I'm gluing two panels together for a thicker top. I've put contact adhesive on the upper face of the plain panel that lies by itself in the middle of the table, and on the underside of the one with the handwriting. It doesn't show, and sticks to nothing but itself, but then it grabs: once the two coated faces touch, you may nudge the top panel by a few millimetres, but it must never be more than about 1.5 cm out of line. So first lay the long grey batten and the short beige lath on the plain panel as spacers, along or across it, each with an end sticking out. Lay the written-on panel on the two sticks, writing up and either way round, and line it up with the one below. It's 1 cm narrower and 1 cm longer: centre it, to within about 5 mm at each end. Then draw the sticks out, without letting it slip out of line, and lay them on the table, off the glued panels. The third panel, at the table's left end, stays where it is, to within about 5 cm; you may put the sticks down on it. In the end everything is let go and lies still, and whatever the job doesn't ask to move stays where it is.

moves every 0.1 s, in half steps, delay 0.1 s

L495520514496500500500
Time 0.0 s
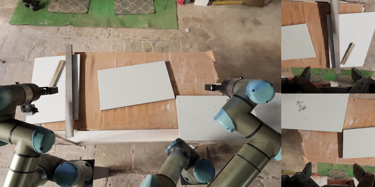C566 R594690345499586551400501495087 L390689340498586552400500497088

L490542527492498500500
L483578551486496499500
L478598563482496499500
L474618577480496497500
L471622580478496497500
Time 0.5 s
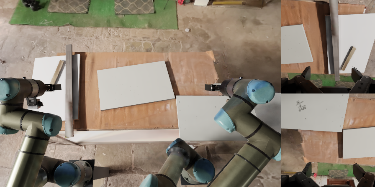C566 R594690345499586551400501495087 L386705351498591542400500494088

L471626582478496497500
L471626582476496499500
L471624584478494499494
L471624584478494499494
L471622584478494497493
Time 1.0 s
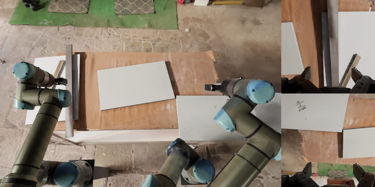C566 R594690345499586551400501495087 L380731368498596527400500491085

L473624585478496497500
L473624585478496497500
L473624583478496499500
L471618580478496499500
L474614577480496499500
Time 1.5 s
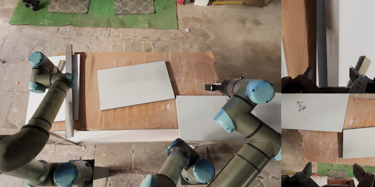C566 R594690345499586551400501495087 L374759387499600510401500487081

L478590561484496497500
L485572547488496497500
L491536523492498500500
L495516510
hold
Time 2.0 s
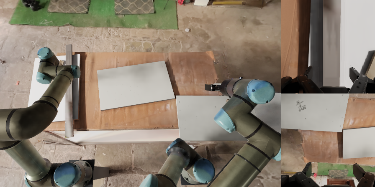C566 R594690345499586551400501495087 L370776398500600499401500485081

hold
hold
L500522500
L498546496
L498566492502500500500
L497566490
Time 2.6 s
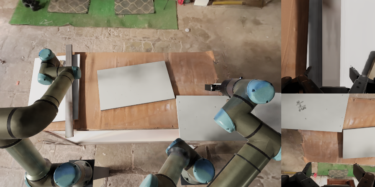C566 R594690345499586551400501495087 L370781398500600499401500485081

L498554492
L498540494
L500520498500498500460
L498510498500498500460
L498502498500500500460
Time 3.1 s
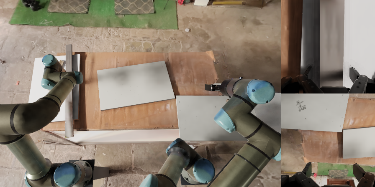C566 R594690345499586551400501495087 L370790397500600501401500484073

L500502498500500500460
L500502498500500500460
L500502498498500500460
L500502498498500500460
L500502498498500500460
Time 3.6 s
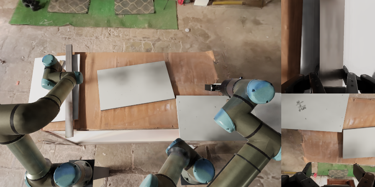C566 R594690345499586551400501495087 L370790397500600500401500484049

hold
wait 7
L504474496
L506448494
L548436473
L587444457
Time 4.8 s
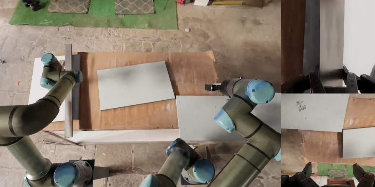C566 R594690345499586551400501495087 L371783395500600500401500484049

L628468433
L634484430
L643496424
L643496426
L643496424
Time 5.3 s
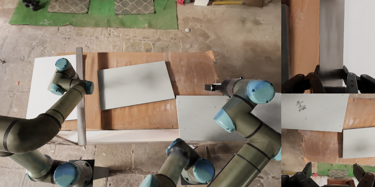C566 R594690345499586551400501495087 L399780381500600500401500484049

L643496426
L643496424
L643496426
L634496428
L628496433
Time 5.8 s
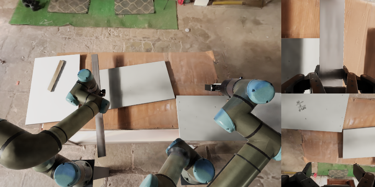C566 R594690345499586551400501495087 L434780362500600500401500484049

L595512449
L568528466
L529544486
L512548493
L498540498
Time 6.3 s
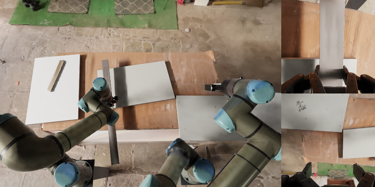C566 R594690345499586551400501495087 L448785355500600500401500484049

L498526500
L500510502
hold
hold
hold
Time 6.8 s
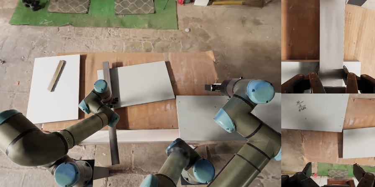C566 R594690345499586551400501495087 L448789355500600500401500484049

L500498500500500500526
L500498500500500500526
L496474504500500500526
L490450507500500500521
L471414518500500500509
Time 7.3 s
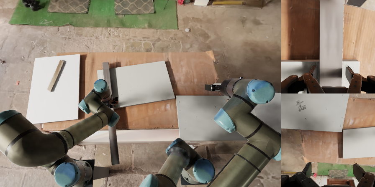C566 R594690345499586551400501495087 L448787355499600500401499484071

L454398527500502500500
L417412549500506498500
L392442564500510498500
L369482575500512500500
L369498577500512500500
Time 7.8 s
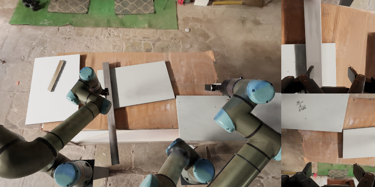C566 R594690345499586551400501495087 L429770366500600500401500489075

L367510578500512500500
L367508578500514500500
L369508579500514500494
L367510576500514500494
L367510576500512500493
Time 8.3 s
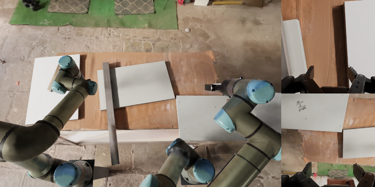C566 R594690345499586551400501495087 L398771384500600500400500499070

L367510576500512500500
L367510576500512500500
L367510576500514500500
L369510577500514500500
L369510577500514500500
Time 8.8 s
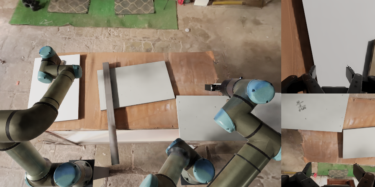C566 R594690345499586551400501495087 L368773402500600500400500510068

L374510573500512500500
L380510569500512500500
L405508557500508500500
L425508544500508500500
L463504522
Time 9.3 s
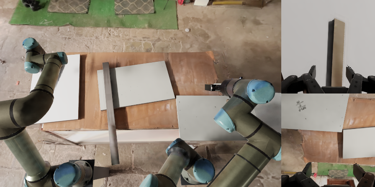C566 R594690345499586551400501495087 L345775415500600501401500517068

L483504509
hold
hold
L502524498
L500546498
L500566498
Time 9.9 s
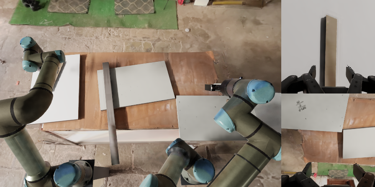C566 R594690345499586551400501495087 L341777417500600501402499519068

L500566500500502498500
L500554500
L500540498
L500520498500500500460
L500510498500500500460
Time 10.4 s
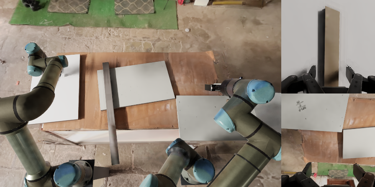C566 R594690345499586551400501495087 L341788417500600501402500520068

L500502500500500500460
L500502498500500500460
L500502498500500500462
L500502498500500500468
L500502500500500500468
